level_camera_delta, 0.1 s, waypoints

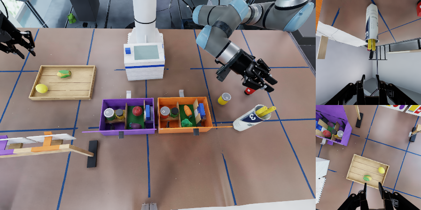R -534 498 465, 0 100 -1, -92 -1 -39, 40. L 438 432 295, 79 17 -59, 60 0 80, 40. Camera 793, 4 90 43, 100 -5 0

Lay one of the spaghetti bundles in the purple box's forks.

R500500500501499500501 L504517497500500500500
